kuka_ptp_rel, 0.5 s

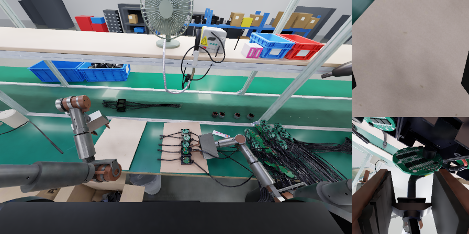R joints -91 74 90 -92 84 79 66, 480 -127 64, -2 92 -39, -87 -21 -45, 24. L joints -113 -107 75 -120 23 121 -24, 571 447 125, 26 0 -97, 59 -79 16, 72. Torso joints 547. Base. Head 0 49. Camera 150 0 720, 67 -3 -74, 0 -100 4

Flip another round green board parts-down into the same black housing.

R: PTP_REL {A1 -1.38, A2 3.32, A3 3.57, A4 4.35, A5 2.49, A6 2.48, A7 27.52}
R: GRIP(17.7)
